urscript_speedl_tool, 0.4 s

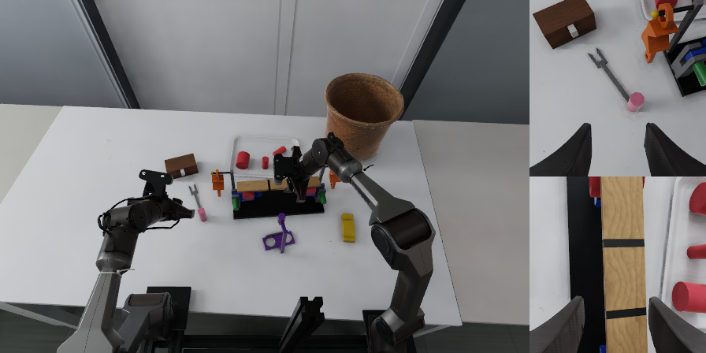R 80 786 511, -35 92 17, -6 -20 98, 48. L -233 731 404, 13 78 61, 98 0 -21, 40. Camera 937, 1 83 56, 100 -2 0

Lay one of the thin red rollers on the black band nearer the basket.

speedl(in_tool([-0.059, -0.044, -0.054, -0.17, 0.04, 0.38]), a=5) # right
rq_move(130) # right
speedl(in_tool([0.127, 0.051, 0.044, 0.00, 0.01, 0.19]), a=5) # left
rq_move(154) # left
